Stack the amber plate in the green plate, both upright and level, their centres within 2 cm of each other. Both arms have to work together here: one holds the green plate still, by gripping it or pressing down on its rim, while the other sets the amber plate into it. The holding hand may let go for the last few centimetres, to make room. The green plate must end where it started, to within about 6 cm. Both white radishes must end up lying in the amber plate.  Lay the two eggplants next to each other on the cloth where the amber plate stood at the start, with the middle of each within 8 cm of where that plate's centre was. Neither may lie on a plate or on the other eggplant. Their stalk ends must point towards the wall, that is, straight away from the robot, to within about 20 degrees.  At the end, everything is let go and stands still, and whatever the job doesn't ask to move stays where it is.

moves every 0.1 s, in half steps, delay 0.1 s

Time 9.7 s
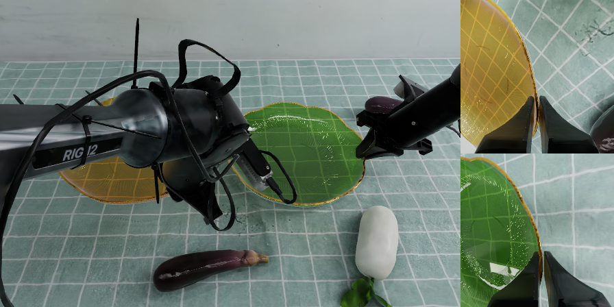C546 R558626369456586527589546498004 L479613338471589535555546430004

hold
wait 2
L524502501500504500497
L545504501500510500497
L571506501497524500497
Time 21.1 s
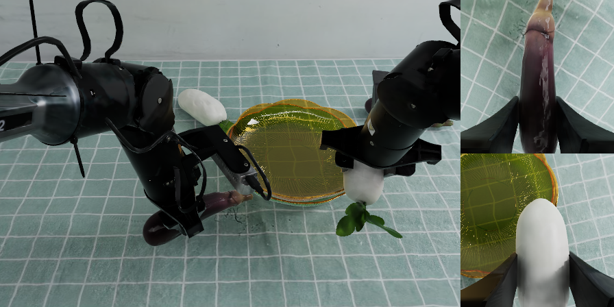C546 R548607345507592539598500482047 L483614326511599507551501414035

R479504554497476497490 L488504522496478502490
R479508557499478499490 L488506522497478503490
R476512566499476499490 L487508523497476503490
R473514579499472499490 L484508529497472500490
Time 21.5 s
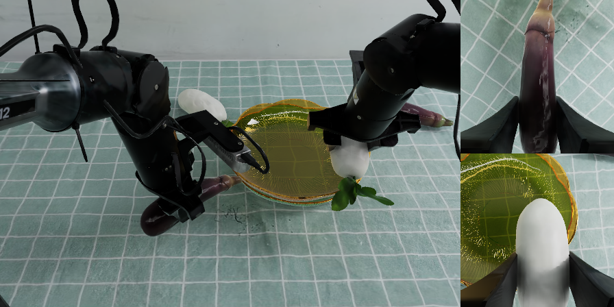C546 R544606356502592539600500496047 L481613330509599508562501422035

R479514557499478499490 L487510523497478500490
R479522554500478500490 L487510523497478500490
R475530562500476500490 L487512526499476501490
R471536574501472499490 L485514530499472501490
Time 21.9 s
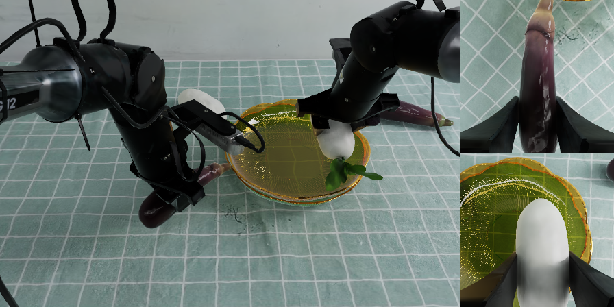C546 R541608367496592539600500510047 L479613334508599509572500431035

R479530554501478499490 L488512522499478501490
R486548536500484500490 L485514527497474500490
R488568527500490500490 L483518536497466500490
R489558523501494501490 L485516530497472500490
